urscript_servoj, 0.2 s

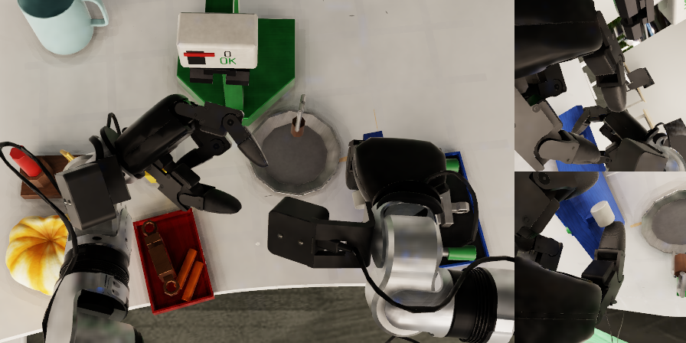R joints -25 -30 67 -21 -89 88 56, 251 -94 106, -1 3 -100, 100 -2 -2, 36, tips 2 59 132, 0 106 127, -44 44 62. L joints -36 17 -23 54 -37 -49 -57, 263 31 212, -58 -78 -24, -57 60 -57, 39, tips 15 -57 131, 14 -102 134, -33 -36 59. Camera 65 55 777, 34 -6 -94, -18 -98 0
servoj([-0.4406, -0.5175, 1.1612, -0.3727, -1.5507, 1.5279, 0.9800]) # right
rq_move(162) # right
set_thumb([0.002, 0.059, 0.132]) # right
set_index([0.000, 0.106, 0.127]) # right
set_middle([-0.044, 0.044, 0.062]) # right
servoj([-0.6310, 0.3035, -0.4020, 0.9409, -0.6504, -0.8538, -0.9874]) # left
rq_move(153) # left
set_thumb([0.015, -0.057, 0.131]) # left
set_index([0.014, -0.102, 0.134]) # left
set_middle([-0.033, -0.036, 0.059]) # left

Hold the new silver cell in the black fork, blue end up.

servoj([-0.5079, -0.5467, 1.1645, -0.4227, -1.6781, 1.4986, 1.1733]) # right
rq_move(142) # right
rq_move(139) # left
set_index([0.014, -0.101, 0.134]) # left
